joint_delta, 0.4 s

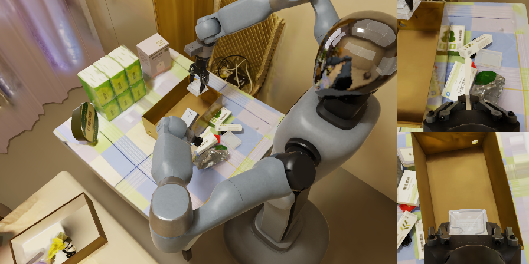R joints -118 -78 64 77 86 -26 -44, 552 -42 175, 2 22 -98, 99 -15 -1, 64. L joints 115 24 -69 -117 -56 26 41, 368 150 148, 4 -48 -87, -100 -9 1, 9. Camera -27 612 1170, 35 -41 -84, -76 -66 0

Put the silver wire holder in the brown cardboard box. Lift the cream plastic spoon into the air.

R500501500498500502500459 L550595449509424449447491
